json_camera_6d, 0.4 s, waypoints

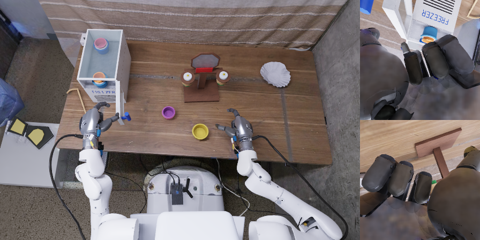R 213 2 1148, -55 -17 82, -65 70 -29, 83, tips -61 -118 234, -63 -215 234, -22 -142 136, 2 -144 130, 17 -149 127. L -290 -39 1020, 43 -22 88, -74 -64 21, 45, tips -76 143 216, -74 196 217, -40 149 120, -16 154 117, 1 158 112. Camera 1221, 1 -38 -93
{"right": {"position": [0.213, 0.002, 1.148], "rotation": [0.523, 0.697, 0.491, -0.654, 0.698, -0.293], "gripper": 0.083, "thumb": [-0.061, -0.118, 0.234], "index": [-0.063, -0.215, 0.234], "middle": [-0.022, -0.142, 0.136], "ring": [0.002, -0.144, 0.130], "little": [0.017, -0.149, 0.127]}, "left": {"position": [-0.290, -0.039, 1.020], "rotation": [-0.516, 0.737, 0.436, -0.739, -0.640, 0.209], "gripper": 0.045, "thumb": [-0.076, 0.143, 0.216], "index": [-0.074, 0.196, 0.217], "middle": [-0.040, 0.149, 0.120], "ring": [-0.016, 0.154, 0.117], "little": [0.001, 0.158, 0.112]}}

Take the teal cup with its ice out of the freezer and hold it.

{"right": {"position": [0.213, 0.002, 1.148], "rotation": [0.524, 0.697, 0.490, -0.654, 0.697, -0.293], "gripper": 0.085, "thumb": [-0.061, -0.118, 0.234], "index": [-0.063, -0.214, 0.234], "middle": [-0.022, -0.142, 0.136], "ring": [0.002, -0.144, 0.130], "little": [0.017, -0.149, 0.127]}, "left": {"position": [-0.340, -0.065, 1.059], "rotation": [-0.372, 0.732, 0.571, -0.824, -0.543, 0.159], "gripper": 0.069, "thumb": [-0.080, 0.132, 0.216], "index": [-0.080, 0.208, 0.217], "middle": [-0.040, 0.149, 0.120], "ring": [-0.016, 0.154, 0.117], "little": [0.001, 0.158, 0.112]}}
